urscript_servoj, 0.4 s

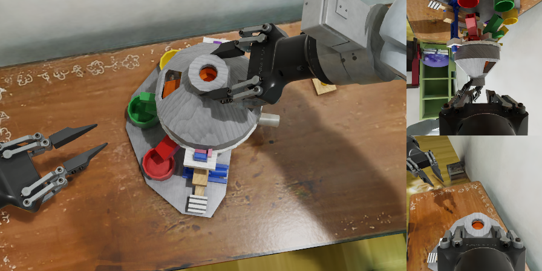R joints 48 50 -97 92 81 -15 -37, 531 -2 255, 11 70 -71, 99 -16 0, 51. L joints 28 -4 35 -113 109 17 -29, 445 145 265, 50 -85 -14, 86 51 0, 27. Camera 308 -7 864, 23 2 -97, 0 -100 -2
servoj([0.8444, 0.8786, -1.6872, 1.5988, 1.4092, -0.2670, -0.6401]) # right
rq_move(127) # right
servoj([0.4802, -0.0623, 0.6157, -1.9719, 1.9051, 0.2982, -0.5060]) # left
rq_move(187) # left

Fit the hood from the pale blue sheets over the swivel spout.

servoj([0.8459, 0.8767, -1.6867, 1.6044, 1.4139, -0.2721, -0.6304]) # right
rq_move(75) # right
rq_move(185) # left
